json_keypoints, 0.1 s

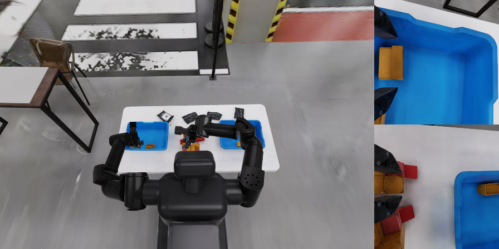R 438 45 111, 2 35 -94, 100 -4 1, 36. L 474 415 56, 33 20 -92, 13 -98 -17, 76. Camera -197 2 1437, 52 2 -86, 0 -100 -2
{"right": {"points": [435.3, 3.2, 222.9, 409.5, 46.6, 110.4, 465.9, 44.3, 110.8]}, "left": {"points": [434.9, 391.0, 166.4, 480.7, 368.6, 47.7, 468.0, 462.1, 63.8]}}

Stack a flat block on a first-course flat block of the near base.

{"right": {"points": [435.4, 3.1, 222.9, 408.5, 46.6, 110.4, 467.0, 44.3, 110.7]}, "left": {"points": [440.4, 395.7, 145.0, 485.7, 373.3, 25.9, 472.7, 467.4, 42.3]}}
